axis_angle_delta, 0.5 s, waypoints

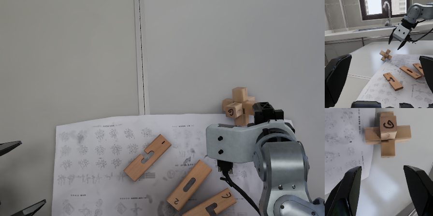R 313 -151 81, 56 -1 -83, 83 13 55, 47. L 181 180 155, 48 -85 19, -85 -51 -13, 82. Camera 117 -12 708, 31 3 -95, 10 -99 0

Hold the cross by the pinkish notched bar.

right position: 0.3 0.6 0.0; rotation: -0.79 -0.32 0.53 4.7; gripper: 4.6
left position: -0.2 -0.2 0.2; rotation: -0.80 0.47 -0.38 4.6
